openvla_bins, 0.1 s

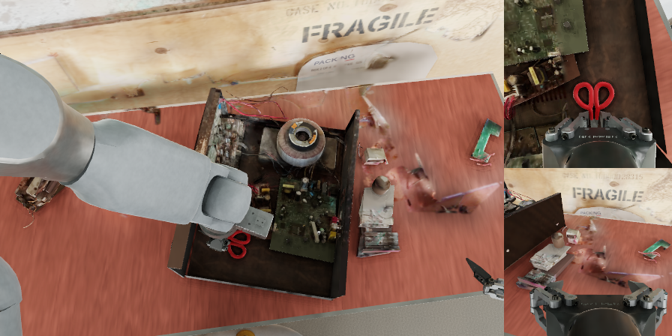R 460 156 778, -29 -49 82, 94 -32 14, 102. L -56 155 880, -1 38 93, -33 87 -36, 19. Camera 914, 1 -37 -93

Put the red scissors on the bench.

128 128 128 128 128 128 255 128 128 128 127 128 128 0
